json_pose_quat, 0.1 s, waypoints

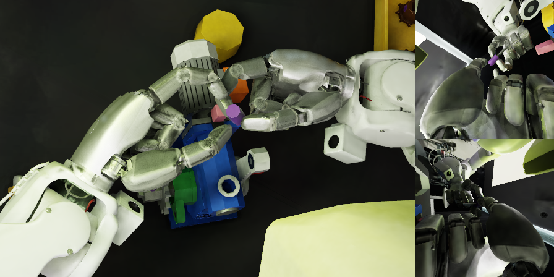R 366 9 261, -65 74 15, -64 -65 42, 11, tips -43 -88 194, -40 -105 194, -22 -77 100, -1 -79 92, 17 -86 81. L 364 31 272, 10 -99 12, 99 9 -5, 29, tips -46 79 196, -45 118 197, -21 76 100, 0 78 94, 19 84 83. Camera 140 211 900, 29 -24 -93, -3 -97 24
{"right": {"position": [0.366, 0.009, 0.261], "rotation": [0.155, -0.523, 0.391, 0.741], "gripper": 0.011, "thumb": [-0.043, -0.088, 0.194], "index": [-0.040, -0.105, 0.194], "middle": [-0.022, -0.077, 0.100], "ring": [-0.001, -0.079, 0.092], "little": [0.017, -0.086, 0.081]}, "left": {"position": [0.364, 0.031, 0.272], "rotation": [0.541, 0.431, 0.504, -0.517], "gripper": 0.029, "thumb": [-0.046, 0.079, 0.196], "index": [-0.045, 0.118, 0.197], "middle": [-0.021, 0.076, 0.100], "ring": [0.000, 0.078, 0.094], "little": [0.019, 0.084, 0.083]}}

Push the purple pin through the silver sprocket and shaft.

{"right": {"rotation": [0.157, -0.523, 0.394, 0.739], "gripper": 0.000}, "left": {"position": [0.366, 0.017, 0.275], "rotation": [0.542, 0.431, 0.503, -0.517], "middle": [-0.020, 0.076, 0.100]}}
